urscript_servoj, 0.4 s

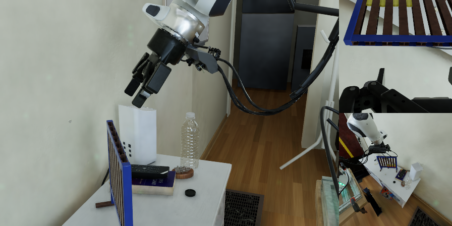R joints -1 -8 -17 -149 62 151 -109, 489 -97 331, 47 33 -81, -60 80 -2, 88. Camera 164 537 524, 33 -89 -30, -94 -35 0
servoj([-0.0151, -0.1371, -0.2927, -2.5980, 1.0888, 2.6302, -1.9016])
rq_move(0)

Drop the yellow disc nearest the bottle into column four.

servoj([-0.0142, -0.1607, -0.3008, -2.6168, 1.0558, 2.6195, -1.8689])
